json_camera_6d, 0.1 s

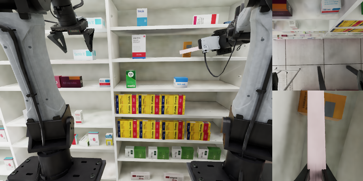R 354 -215 649, -12 -13 98, -20 -97 -15, 14. L -224 -161 517, 5 75 66, 100 -1 -6, 98. Camera 173, -2 -96 -26
{"right": {"position": [0.354, -0.215, 0.649], "rotation": [-0.972, 0.214, -0.095, -0.199, -0.968, -0.152], "gripper": 0.014}, "left": {"position": [-0.224, -0.161, 0.517], "rotation": [0.034, -0.665, 0.746, 0.998, -0.013, -0.057], "gripper": 0.098}}

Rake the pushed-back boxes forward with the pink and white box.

{"right": {"position": [0.357, -0.214, 0.648], "rotation": [-0.972, 0.214, -0.098, -0.198, -0.968, -0.151], "gripper": 0.010}, "left": {"position": [-0.224, -0.161, 0.517], "rotation": [0.034, -0.665, 0.746, 0.998, -0.013, -0.057], "gripper": 0.098}}
